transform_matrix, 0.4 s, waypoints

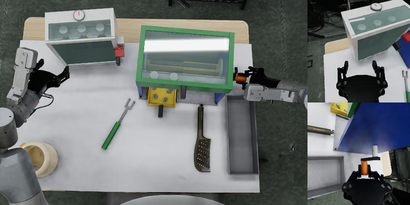R 464 -235 86, 43 61 -67, 87 -7 49, 17. L 468 331 172, 78 -21 -58, -27 -96 -1, 69. Camera 176 40 1036, 22 0 -98, 1 -100 0
right matrix: -0.250 0.870 0.426 0.464 0.790 -0.071 0.609 -0.235 0.560 0.489 -0.669 0.086; gripper: 0.017
left matrix: 0.561 -0.267 0.784 0.468 -0.162 -0.964 -0.212 0.331 0.812 -0.008 -0.584 0.172; gripper: 0.069

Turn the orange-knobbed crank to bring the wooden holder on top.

right matrix: -0.250 0.870 0.426 0.494 0.790 -0.071 0.609 -0.237 0.560 0.489 -0.669 0.090; gripper: 0.012
